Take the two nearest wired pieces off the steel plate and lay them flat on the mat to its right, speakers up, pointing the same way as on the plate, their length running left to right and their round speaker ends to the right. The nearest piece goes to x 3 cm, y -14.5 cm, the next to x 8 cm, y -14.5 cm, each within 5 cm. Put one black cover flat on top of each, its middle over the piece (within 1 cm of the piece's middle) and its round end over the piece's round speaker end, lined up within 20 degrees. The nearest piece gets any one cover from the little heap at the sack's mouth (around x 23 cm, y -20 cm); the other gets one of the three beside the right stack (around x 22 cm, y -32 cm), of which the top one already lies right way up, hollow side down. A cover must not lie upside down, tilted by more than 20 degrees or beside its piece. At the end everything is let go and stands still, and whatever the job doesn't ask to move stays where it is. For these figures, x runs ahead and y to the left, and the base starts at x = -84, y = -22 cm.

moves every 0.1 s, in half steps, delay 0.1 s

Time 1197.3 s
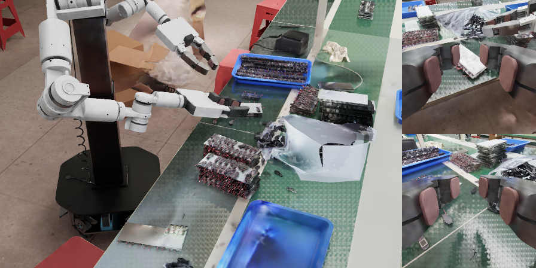C534 R539756677582537543546502411043e385695583 L508739730566546441432504427047e379726843 E500528

R509506491502522496500
R507508491502522496500
R510512485503526494500
R507512493502522496500
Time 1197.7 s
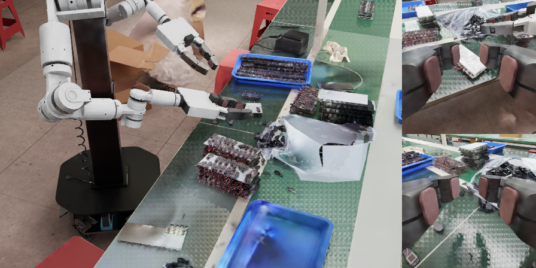C534 R542756674589534530531502405043e383701589 L508739730566546441432504427048e379726843 E500528

R507514491502522498500e498536546
R512514487502522496500e501538553
R511516491502522496500
R507512491500514498500
